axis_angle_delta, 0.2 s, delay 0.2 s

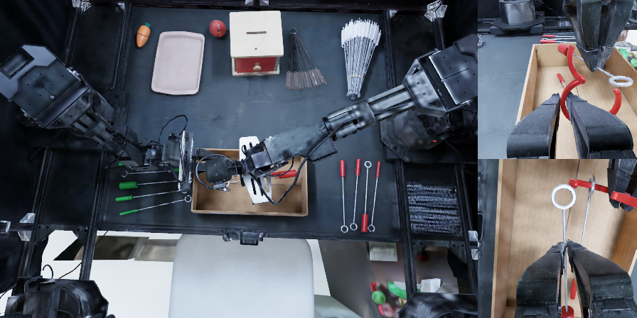R -181 18 106, -6 27 -96, 98 22 0, 1. L -139 75 94, 0 -100 -10, -100 0 1, 5. Camera -312 20 831, 25 2 -97, 4 -100 -1

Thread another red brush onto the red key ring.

right position: 0.3 0.8 1.2; rotation: 0.91 0.37 -0.22 2.1; gripper: 0.0
left rotation: 0.48 -0.33 -0.81 0.1; gripper: 0.0
